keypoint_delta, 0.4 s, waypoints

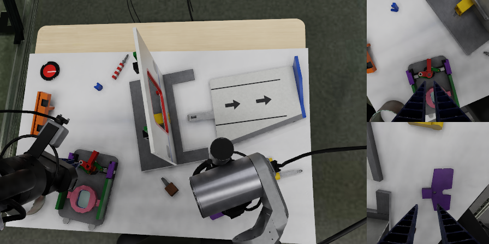R -13 800 6, -2 100 1, 39 2 -92, 36. L -351 729 69, 14 94 30, 89 1 -45, 15. Camera 856, -13 97 21, 99 13 0

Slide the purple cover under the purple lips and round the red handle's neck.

R499540500502500495498500504 L500500500496500502504500498
